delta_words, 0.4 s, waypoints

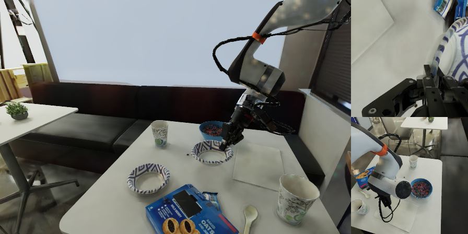R 176 372 551, -54 76 -37, -66 -65 -37, 9. Camera 471, -1 40 92, 100 2 0

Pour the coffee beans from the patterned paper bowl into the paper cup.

R left 19 down 63 away 19 tipaway 1 cw 1 tipleft 2 close 1
